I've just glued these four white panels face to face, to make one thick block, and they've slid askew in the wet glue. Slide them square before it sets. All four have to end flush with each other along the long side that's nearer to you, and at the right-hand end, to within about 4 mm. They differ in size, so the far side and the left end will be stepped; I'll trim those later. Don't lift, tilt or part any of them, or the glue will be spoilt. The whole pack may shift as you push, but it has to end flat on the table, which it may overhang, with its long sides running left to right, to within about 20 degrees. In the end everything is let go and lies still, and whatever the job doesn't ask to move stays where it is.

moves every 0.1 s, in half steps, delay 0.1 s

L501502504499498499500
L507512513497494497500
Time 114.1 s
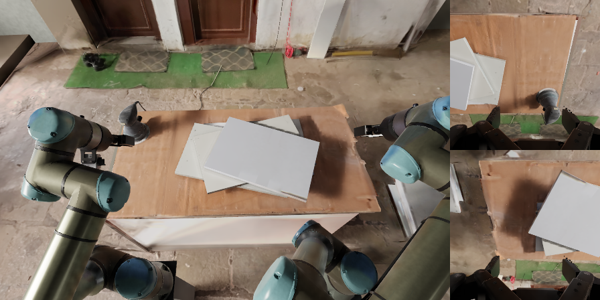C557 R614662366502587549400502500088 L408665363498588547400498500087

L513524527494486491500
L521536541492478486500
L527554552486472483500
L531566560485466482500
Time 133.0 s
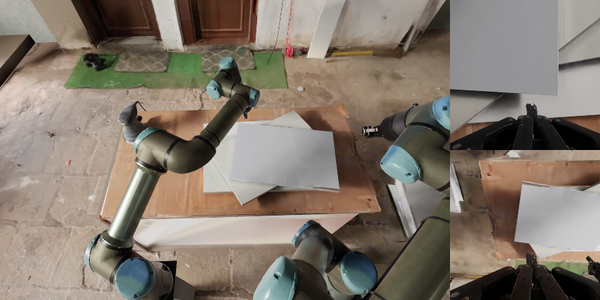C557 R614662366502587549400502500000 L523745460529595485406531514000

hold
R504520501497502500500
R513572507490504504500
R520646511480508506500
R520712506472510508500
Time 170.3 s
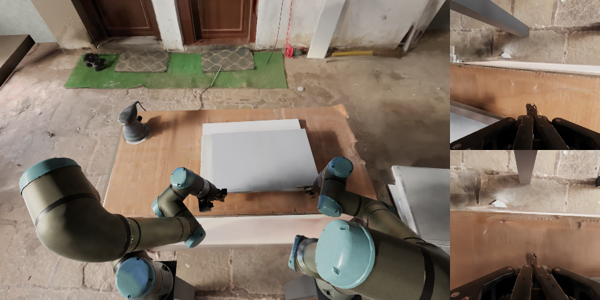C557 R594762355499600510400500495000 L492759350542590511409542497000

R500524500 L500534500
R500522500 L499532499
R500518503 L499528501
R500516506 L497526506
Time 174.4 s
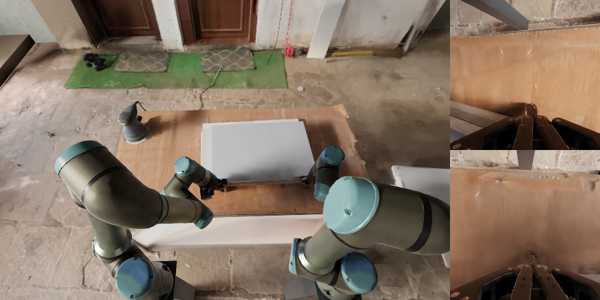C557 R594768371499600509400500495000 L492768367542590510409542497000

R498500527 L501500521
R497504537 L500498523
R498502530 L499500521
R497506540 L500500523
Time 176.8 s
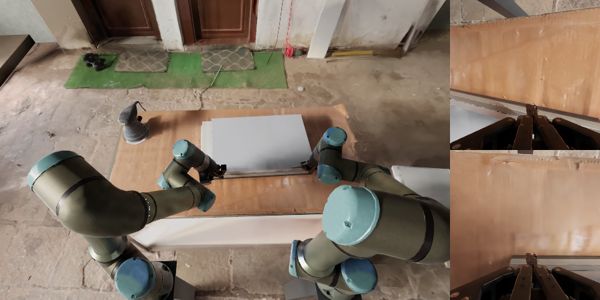C557 R594752382499600509400499497008 L491751377541591511409542496007

R538424533496532516540 L467416532514494503540
R548434543496540518540 L457424542516492504540
R547434541496540518540 L457424539516494504540
R549434541494538520534 L456424541514494506534
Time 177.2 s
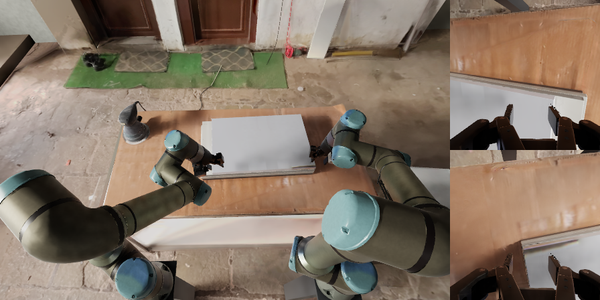C557 R601737388491599508402490517060 L485736382539590520408540496059

R549434541494538520521 L456422541516494504521
R549434544494538520507 L456422541516494504508
R548434543496540521500 L456422541516494504500
R548434543496540521500 L456424541516494507500
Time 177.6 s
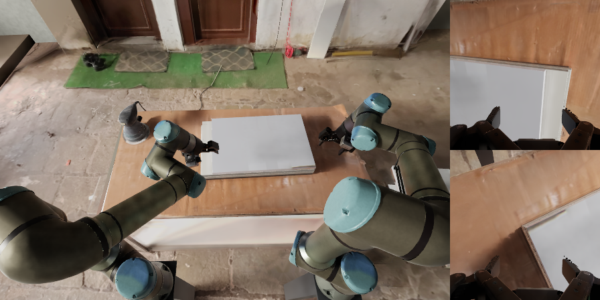C557 R610725395480598508411478541088 L477722389535589529407538496087

R548436543494540520500 L457424542517494506500
R530460527497524511500 L474452525510496504500
R513486513499510504500 L490480513
R499504499 L501502501
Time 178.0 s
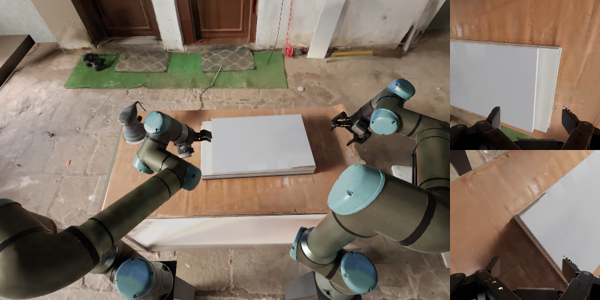C557 R617715402472595511424471559088 L471711395531587538406535496087

hold
R500500500 L500500500
hold
hold
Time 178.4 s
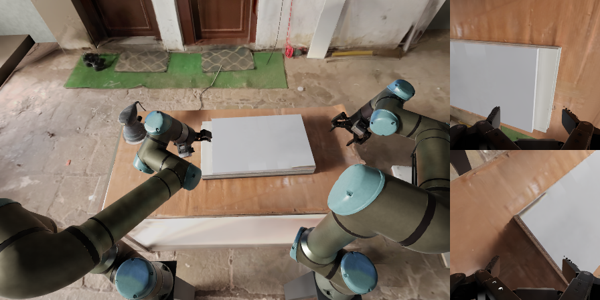C557 R617715402472595511424471559088 L471711395531587538406535496087

hold
hold
hold
hold
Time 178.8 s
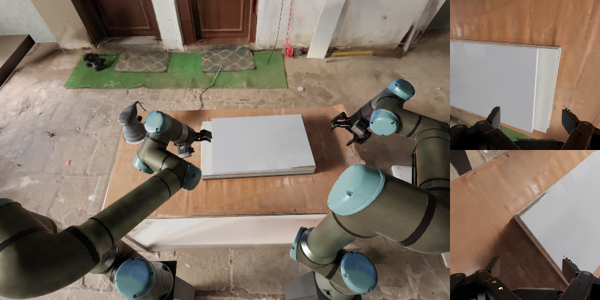C557 R617715402472595511424471559088 L471711395531587537406535496087

hold
hold
hold
hold
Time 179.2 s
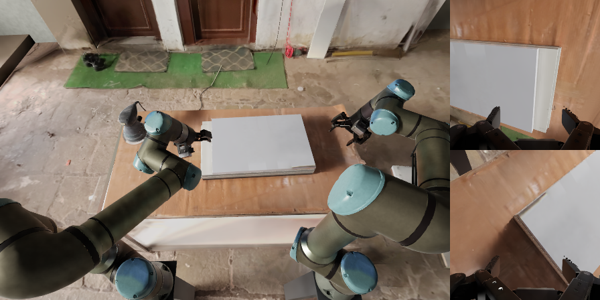C557 R617715402472595511424471559088 L471711395531587537406535496087

done
